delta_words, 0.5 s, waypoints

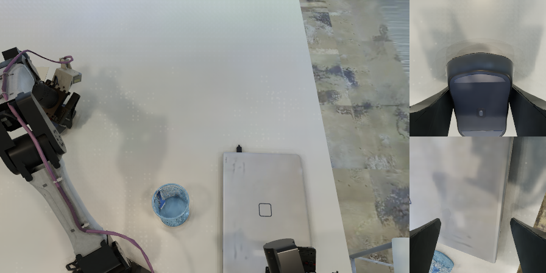R 155 764 68, 19 91 37, -5 38 -92, 87. L -437 791 487, 13 96 25, 88 0 -48, 63. Camera 807, 0 88 48, 100 0 0

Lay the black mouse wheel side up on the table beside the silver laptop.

R right 0 tipaway 0 close 1 L right 38 up 75 near 3 tipnear 2 ccw 1 tipright 4 close 41
